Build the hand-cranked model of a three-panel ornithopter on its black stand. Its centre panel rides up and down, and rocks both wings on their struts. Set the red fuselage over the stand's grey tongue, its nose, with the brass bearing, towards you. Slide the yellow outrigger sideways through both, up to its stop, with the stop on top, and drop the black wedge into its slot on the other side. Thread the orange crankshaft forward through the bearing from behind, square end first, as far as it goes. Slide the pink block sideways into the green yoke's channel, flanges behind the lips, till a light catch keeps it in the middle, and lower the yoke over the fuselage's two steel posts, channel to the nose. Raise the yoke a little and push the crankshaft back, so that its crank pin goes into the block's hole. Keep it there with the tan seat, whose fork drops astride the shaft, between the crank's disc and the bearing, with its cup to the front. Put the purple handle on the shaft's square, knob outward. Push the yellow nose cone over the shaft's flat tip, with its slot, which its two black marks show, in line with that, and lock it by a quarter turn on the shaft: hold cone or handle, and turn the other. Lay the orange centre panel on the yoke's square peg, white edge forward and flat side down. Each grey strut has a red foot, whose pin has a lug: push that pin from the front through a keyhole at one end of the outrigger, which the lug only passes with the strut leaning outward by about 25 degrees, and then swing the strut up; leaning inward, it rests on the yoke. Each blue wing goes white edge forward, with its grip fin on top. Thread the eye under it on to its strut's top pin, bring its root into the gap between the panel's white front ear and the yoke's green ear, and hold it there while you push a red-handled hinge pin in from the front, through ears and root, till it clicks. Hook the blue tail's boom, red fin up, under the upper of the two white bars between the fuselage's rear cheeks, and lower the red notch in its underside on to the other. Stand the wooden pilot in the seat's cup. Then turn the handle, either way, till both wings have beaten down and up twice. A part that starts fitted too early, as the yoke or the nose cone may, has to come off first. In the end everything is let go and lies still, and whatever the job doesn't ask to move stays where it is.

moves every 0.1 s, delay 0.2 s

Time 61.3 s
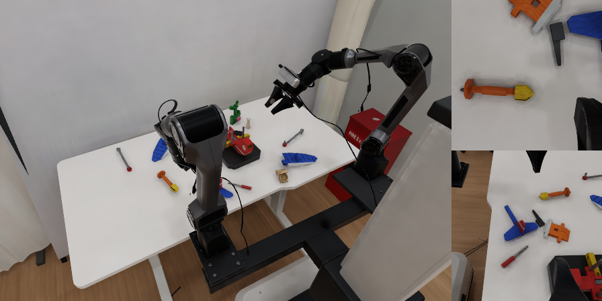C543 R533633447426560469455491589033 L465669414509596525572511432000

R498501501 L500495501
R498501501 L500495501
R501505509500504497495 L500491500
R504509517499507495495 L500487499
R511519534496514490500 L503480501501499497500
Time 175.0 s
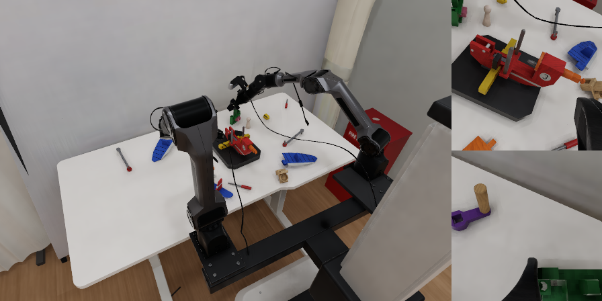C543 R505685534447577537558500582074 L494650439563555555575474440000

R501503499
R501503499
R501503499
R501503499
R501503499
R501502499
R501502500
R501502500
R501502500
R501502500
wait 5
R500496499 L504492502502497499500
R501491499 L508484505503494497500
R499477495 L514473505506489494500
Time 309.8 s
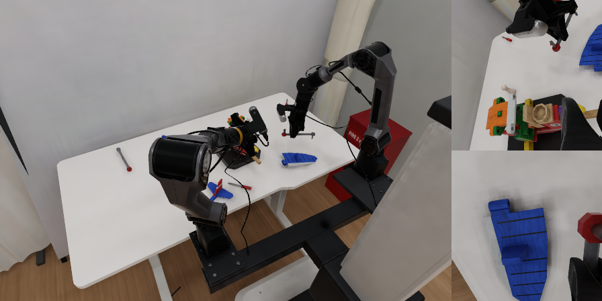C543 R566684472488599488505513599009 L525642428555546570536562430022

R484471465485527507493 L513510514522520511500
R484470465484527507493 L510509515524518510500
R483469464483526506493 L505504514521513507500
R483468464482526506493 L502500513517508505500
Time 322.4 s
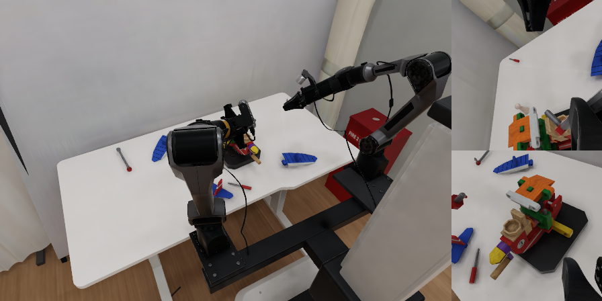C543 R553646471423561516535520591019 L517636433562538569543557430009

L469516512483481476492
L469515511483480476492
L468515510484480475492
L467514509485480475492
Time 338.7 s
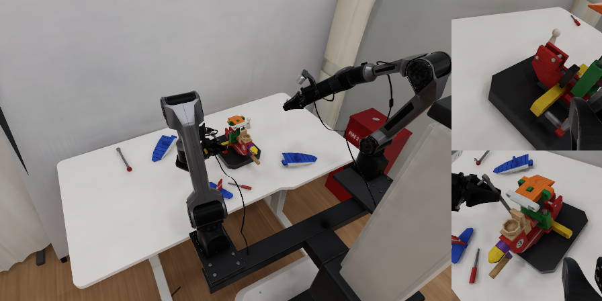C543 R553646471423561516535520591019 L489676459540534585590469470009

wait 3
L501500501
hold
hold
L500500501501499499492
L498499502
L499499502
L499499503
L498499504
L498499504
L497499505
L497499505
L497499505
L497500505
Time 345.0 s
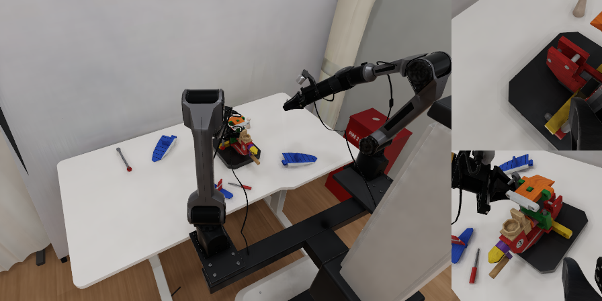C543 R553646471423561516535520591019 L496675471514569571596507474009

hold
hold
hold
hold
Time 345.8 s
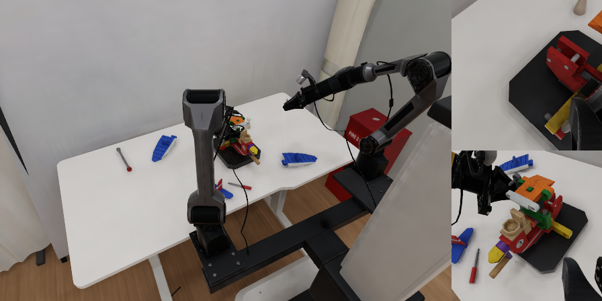C543 R553646471423561516535520591019 L497675471514569571596508473009

L499501499499500501505
L500502498
L501503498
L501503498
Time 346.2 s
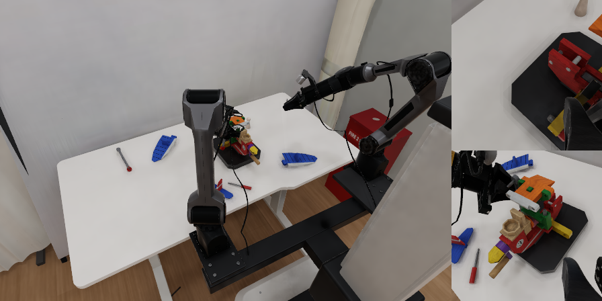C543 R553646471423561516535520591019 L496674471513569571596510473017

L501502498
L501502498
L501502498
L501502499
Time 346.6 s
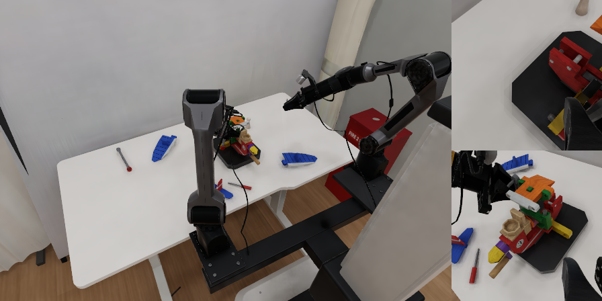C543 R553646471423561516535520591019 L496675471513570571596509474017

L501502499
L501501499
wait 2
L500498496
L499494492
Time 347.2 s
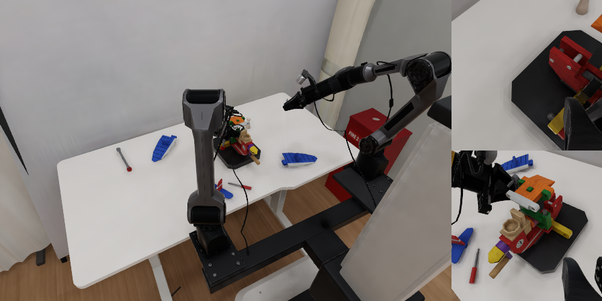C543 R553646471423561516535520591019 L496675471513570570596509474017

L491490484500499499500
L484487478
L467494473501495499500
L453500471502493498500
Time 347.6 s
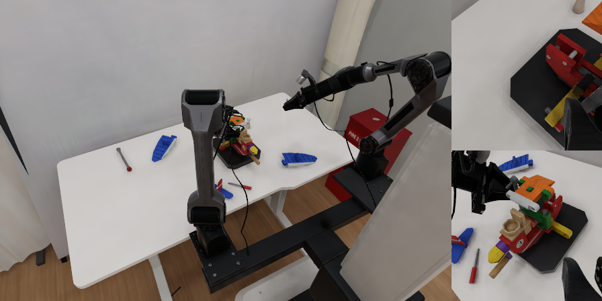C543 R553646471423561516535520591019 L495672467513570570596509473017

L444506475503490497500
L442508481504489497500
L439509493505486496509
L436511503506485496509
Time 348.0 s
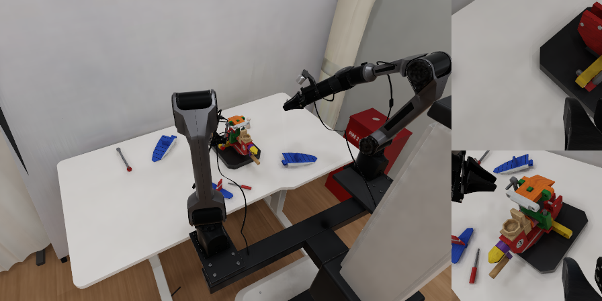C543 R553646471423561516535520591019 L477674458507570572598507484017

L433516504505484496505
L432517504505485497500
L431516501506485498500
L431516497506485499500
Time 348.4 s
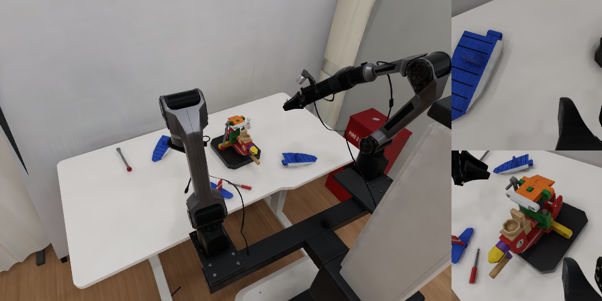C543 R553646471423561516535520591019 L456679457496566575600502504026

L431516492506484500500
L431516488506484500500
L431516483507484500500
L432516479507484500500
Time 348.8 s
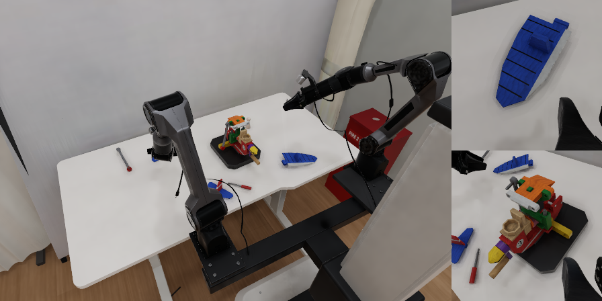C543 R553646471423561516535520591019 L434685455484563576598500521026

L434516474507483501500
L436516472506483501500
L442517479506482502500
L447517488507482503500
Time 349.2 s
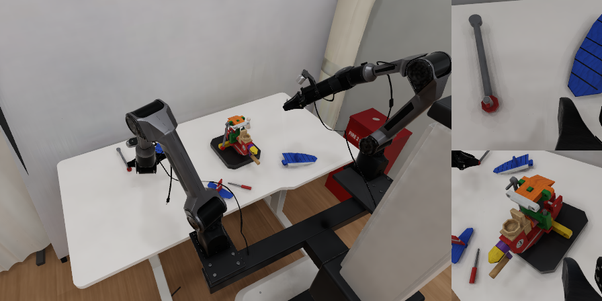C543 R553646471423561516535520591019 L412691446470559575592497539026

L461514499506484503500
L473511506505487503500
L484505506503492502500
L492502505502496502500
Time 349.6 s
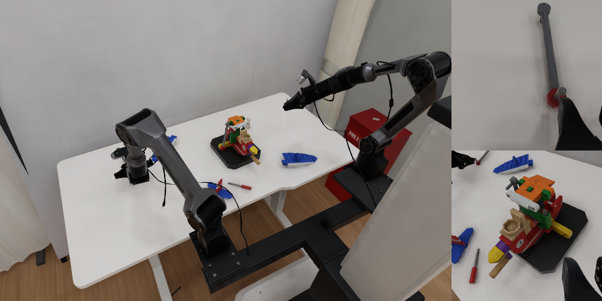C543 R553646471423561516535520591019 L399697444456555571583495556026

L496500502
L497500501
L497500502
L498500502
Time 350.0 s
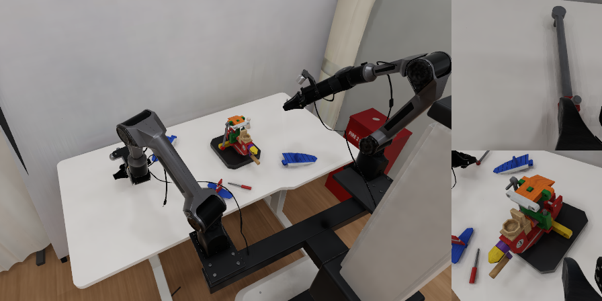C543 R553646471423561516535520591019 L397697444453555570581495558026

L498500501
hold
hold
hold
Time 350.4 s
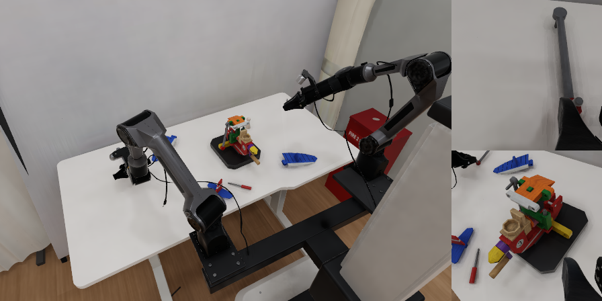C543 R553646471423561516535520591019 L397697445453554570581496558026

L496503506
L494507511500501500500
L489512518
L486517522499501500500
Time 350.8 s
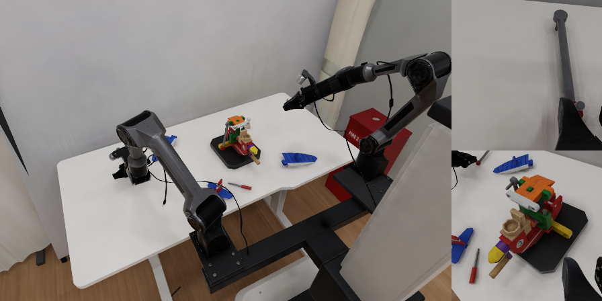C543 R553646471423561516535520591019 L395697447452552571581496558026

L488518520
L491516515
L495513508
L497509505
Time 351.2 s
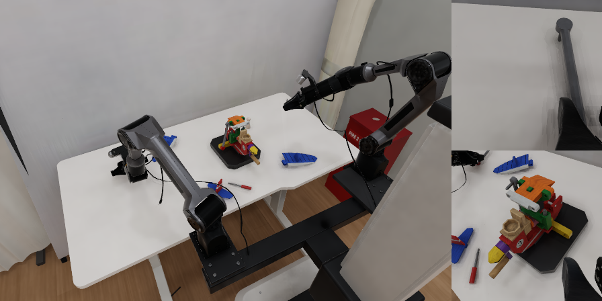C543 R553646471423561516535520591019 L391702454452551572583498556026

L499506501
L500505500
L501504499499499498484
L501504499499499498484
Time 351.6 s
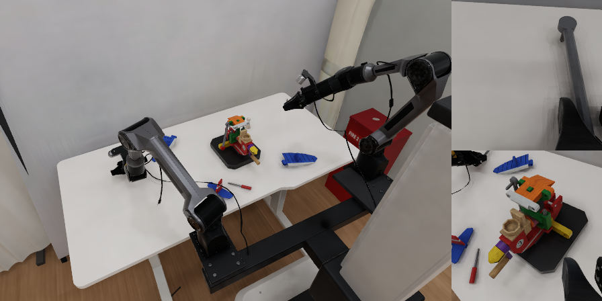C543 R553646471423561516535520591019 L390703455452551571583498556026

L501504498499499498493
L501503498
L501503499
L501502499
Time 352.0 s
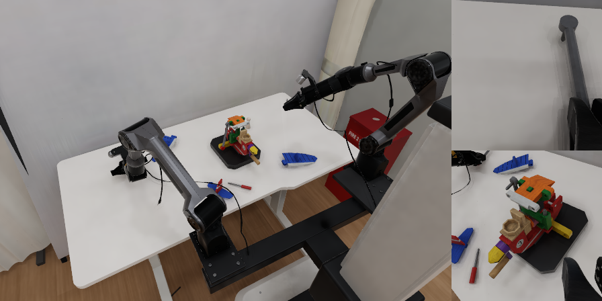C543 R553646471423561516535520591019 L390704455452552571582498557011

L501502499500500499489
L501502499500500499489
L501502499500500499492
L501502499499500499492
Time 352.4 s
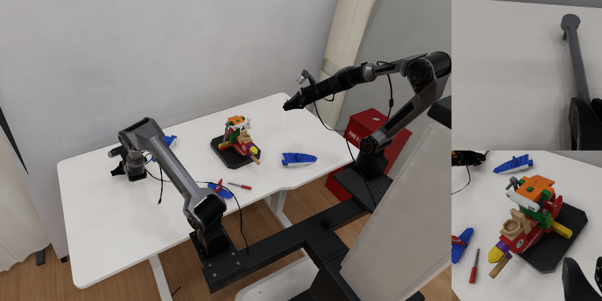C543 R553646471423561516535520591019 L390704455452552571582497557009

L501502499499500500492
L501501499
hold
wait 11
R495495493501497501500 L500496498
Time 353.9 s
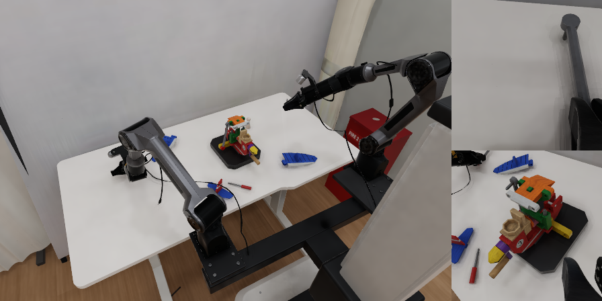C543 R553646471423561516535520591019 L390704455452552571582497558009

R490490486502494502500 L499490498
R481478469504487505500 L504477502500502501492
R475468456506482507500 L508464508501504502492
R471459446507477509500 L520452519502511507492
R470454443506475510500 L529442529503516512492
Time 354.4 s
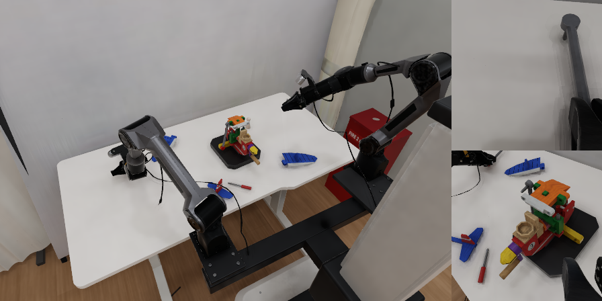C543 R548641463419558509524519595019 L392702453454556568582498557009

R469452445504474510500 L539439534504521516492
R469452448503474509500 L546440535503523518492
R476461459502479506500 L550441532504524519492
R482473470501485503500 L553441530504525519492
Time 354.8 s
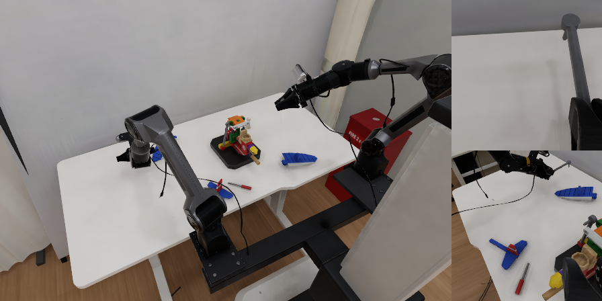C543 R537625444413548488494514599019 L405687462462552576591508540009

R490488484500492501500 L555442526505525519492
R495496493500496500500 L557442523506524519492
R497500498 L559443518507524519492
R498500499 L561444514508524519492
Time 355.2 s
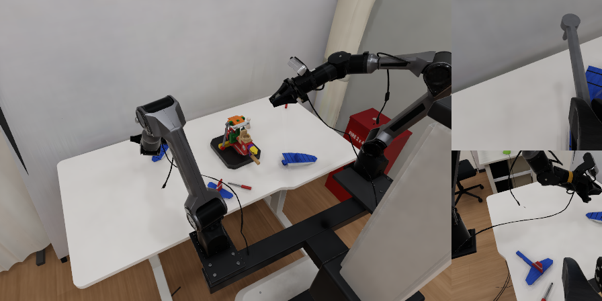C543 R533618437413545478482514597019 L424672469476547585596525513009

R498500500 L562445510509525520492
R498500500 L564445507510525520492
R498500500 L566446503511525520492
L567447499511525519492
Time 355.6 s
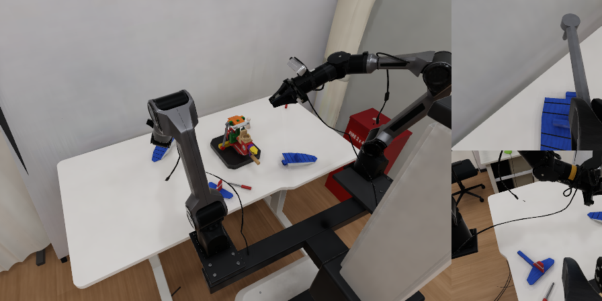C543 R533619437414545477481514597019 L444660471491542590589543489009

L568449494512525519492
L568451490512525519492
L568454484513525519492
L568455480514526519492
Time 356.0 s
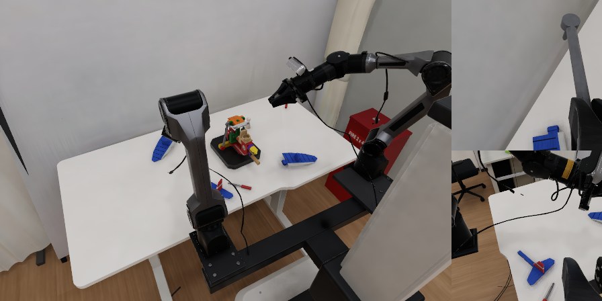C543 R532618437414545477481514597019 L466648467508537593572562469009

L567458475515526519492
L566460471516526519492
L565462466516526518492
L564464462517526518492
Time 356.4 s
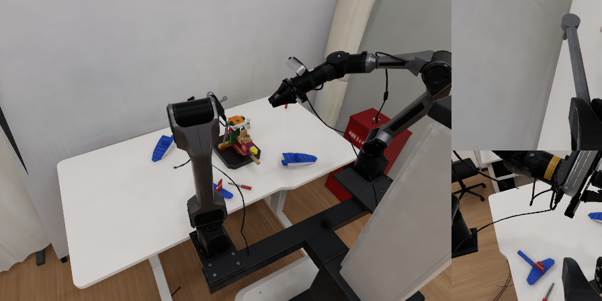C543 R532619437414545477481514597019 L488638459526531591546579460009

L561468458518526517492
L559471455518526517492
L553471457520524515492
L548469461521523514492
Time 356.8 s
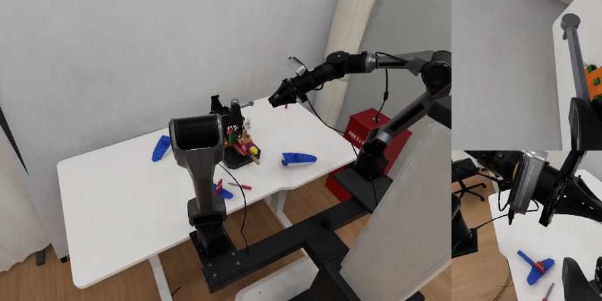C543 R532619437414545477481514597019 L507632444544527586517591463009

L536469473519518509492
L527469484517513504492
L517475492512509500492
L510481496508506498492
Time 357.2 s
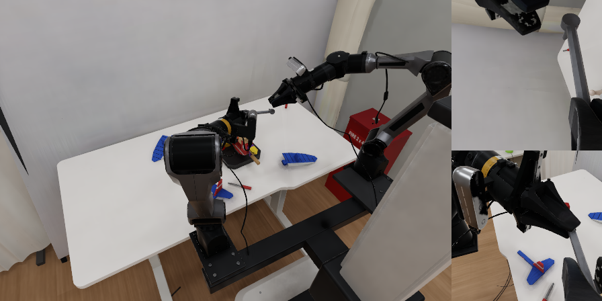C543 R532619437414545477481514597019 L519626434557520579497597477009

L506484498505504497492
L505485499505503497492
L504485499504502497492
L504486499504502497492
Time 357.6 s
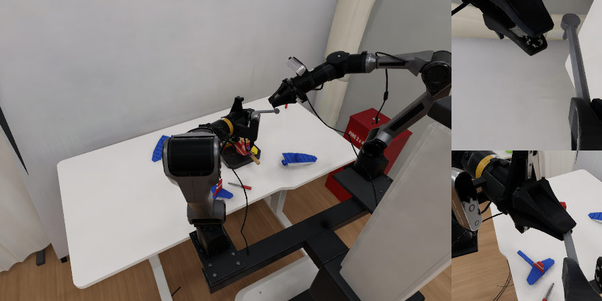C543 R532619437414545477481514597019 L520625434559518578496598480009

L504487499504502497492
L503489500503502498492
L501492501
L500496501
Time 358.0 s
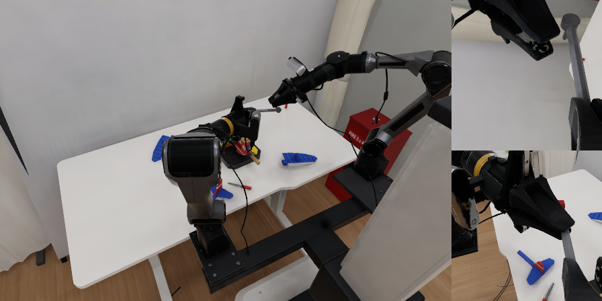C543 R532619437414545477481514597019 L521623433562515577497599483009

hold
hold
hold
R493502498
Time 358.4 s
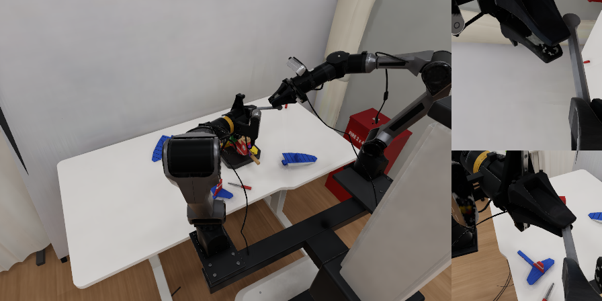C543 R532619437414545477481514597019 L522621433562514577498599484009

R487505496
R480508495
R476509497500503501500
R480506499500504501500
R486504501500503501500
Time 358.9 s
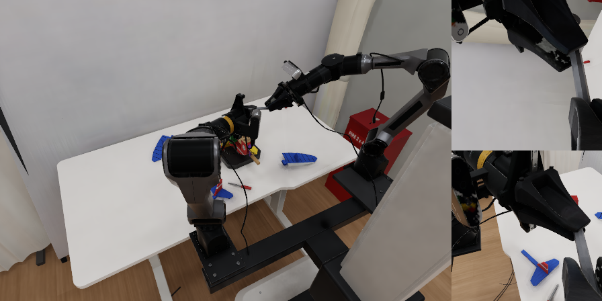C543 R527621434415546475478513597019 L522621433562514577498599484009

R493500503
R496499503
R498498503499502501493
R498498503499502501493
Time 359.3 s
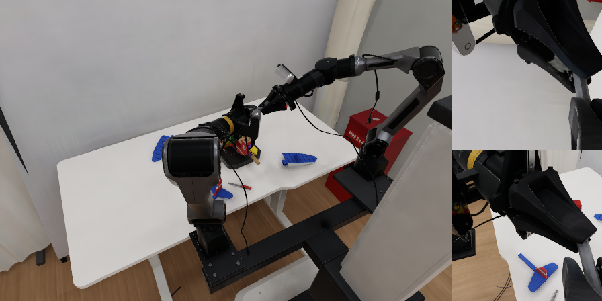C543 R524623433415546476480513597019 L522621433562514577498599484009

R499498503
R499498502
R499499502
hold
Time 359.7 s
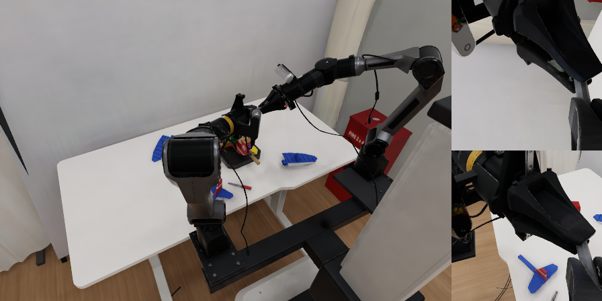C543 R524623434414545476480514597013 L522621433562514577498599484009

R500500501500501500488
R500500500500501500488
R500500500500501500493
R501500499500500500493
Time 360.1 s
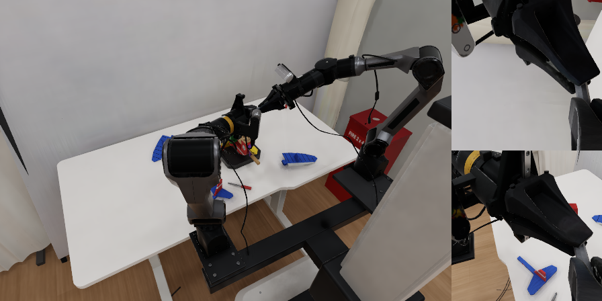C543 R524623434414545477481514597009 L522621433562514577498599484009

R501500499500500500493
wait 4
L499500500500500500514
L499500500500499500511
L500500500500500500507
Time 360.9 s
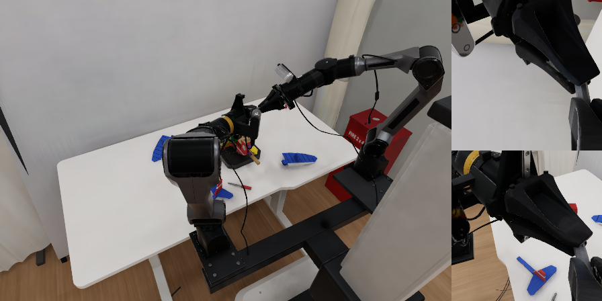C543 R524623434414545477482513597009 L521621433562514577498599484011

hold
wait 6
L496499495
L491498489
L487498481
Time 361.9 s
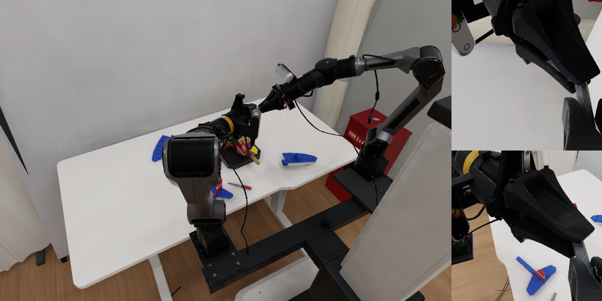C543 R524623434414545478482513597009 L521621433561514578498599485019

L484499474
L489501479
L496503486
L501503493
